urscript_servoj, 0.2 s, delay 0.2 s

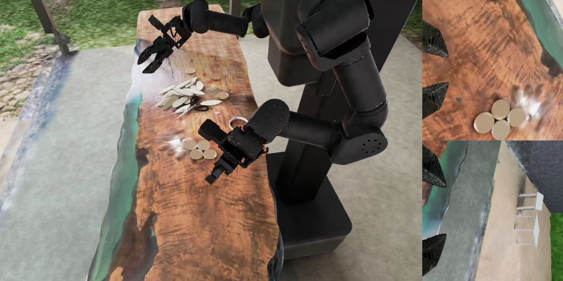R joints 10 -18 -14 -117 -9 47 27, 493 -322 181, 79 24 -56, 27 -96 -2, 71. L joints 28 18 -6 -138 -44 64 -64, 271 220 104, 32 -29 -90, -67 -75 0, 40. Camera 371 778 917, -11 -65 -75, -99 17 0
servoj([0.1694, -0.3207, -0.2365, -2.0353, -0.1503, 0.8133, 0.4666]) # right
rq_move(64) # right
servoj([0.4894, 0.3193, -0.0978, -2.4062, -0.7670, 1.1155, -1.1196]) # left
rq_move(147) # left

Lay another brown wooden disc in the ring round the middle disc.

servoj([0.1760, -0.3435, -0.2304, -2.0349, -0.1736, 0.8105, 0.4494]) # right
servoj([0.5170, 0.3254, -0.0010, -2.4114, -0.6814, 1.0633, -1.1061]) # left
